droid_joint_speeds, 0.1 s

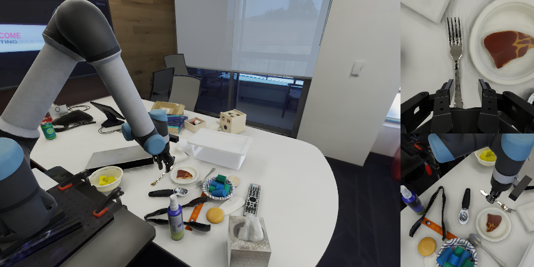R joints -201 -49 122 -162 -90 -21, 510 -55 63, 0 0 -100, 0 -100 0, 37. Camera -66 -618 658, 76 46 -46, 51 -86 -1

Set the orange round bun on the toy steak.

[0.00, 0.01, -0.01, 0.00, 0.00, 0.02, 0.08]
